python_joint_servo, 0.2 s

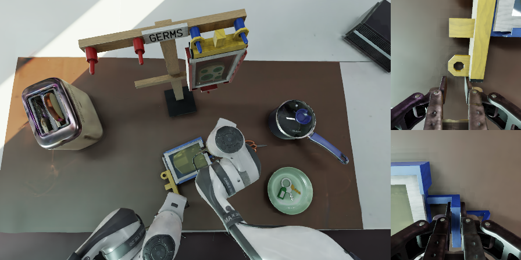R joints 45 18 -15 -116 6 134 6, 507 -89 23, -1 1 -100, 38 -92 -1, 12. L joints -64 -10 9 -151 3 143 -79, 260 78 24, 0 1 -100, 42 -91 -1, 30. Camera 470 4 763, 15 -2 -99, 0 -100 2
right.servo_j([0.780, 0.312, -0.257, -2.028, 0.103, 2.339, 0.102])
right.gripper.move(0.012)
left.servo_j([-1.122, -0.167, 0.156, -2.644, 0.057, 2.493, -1.380])
left.gripper.move(0.030)

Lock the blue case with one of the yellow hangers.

right.servo_j([0.781, 0.315, -0.255, -2.027, 0.105, 2.339, 0.099])
right.gripper.move(0.000)
left.servo_j([-1.105, -0.137, 0.187, -2.611, 0.052, 2.497, -1.307])
